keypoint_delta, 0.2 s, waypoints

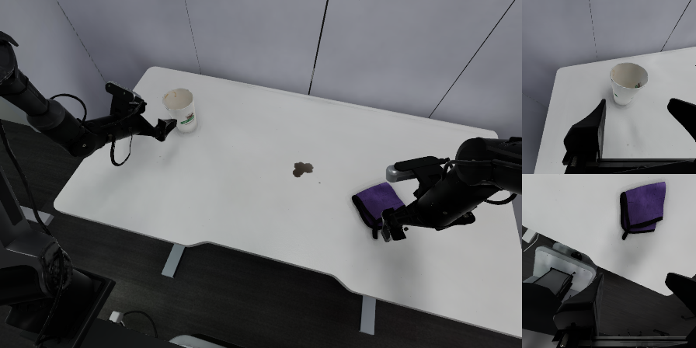R 289 508 184, 0 100 -3, 98 0 21, 100. L -275 555 511, 43 51 74, 87 -1 -50, 99. Camera 685, 0 86 51, 100 0 0

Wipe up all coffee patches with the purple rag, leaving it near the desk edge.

R505546548504502497502499506 L500500498503502497495501502
